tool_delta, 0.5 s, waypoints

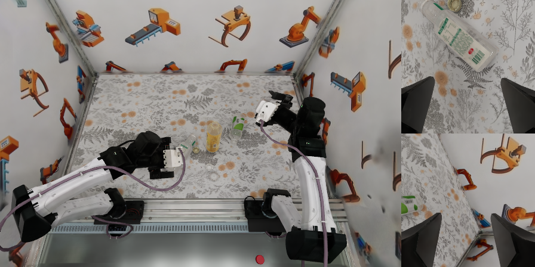R 234 621 482, -56 21 80, 39 -78 48, 67. L -135 805 338, 54 76 36, 11 36 -93, 92. Camera 944, 1 87 49, 100 -1 0

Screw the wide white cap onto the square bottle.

R529515493509509486500 L548521536481492535488
